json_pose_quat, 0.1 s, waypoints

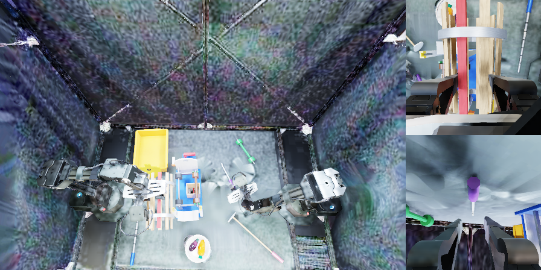R 92 -147 60, 69 33 -64, -44 90 -1, 27. L -47 183 335, -16 -18 -97, -8 98 -17, 43. Camera -225 -6 1236, 45 2 -89, 2 -100 -1
{"right": {"position": [0.092, -0.147, 0.060], "rotation": [0.414, -0.205, 0.882, 0.091], "gripper": 0.027}, "left": {"position": [-0.047, 0.183, 0.335], "rotation": [0.084, 0.032, -0.992, 0.087], "gripper": 0.043}}

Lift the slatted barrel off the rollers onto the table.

{"right": {"rotation": [0.417, -0.204, 0.881, 0.089]}, "left": {"position": [-0.069, 0.209, 0.317], "rotation": [0.086, 0.034, -0.989, 0.113], "gripper": 0.000}}
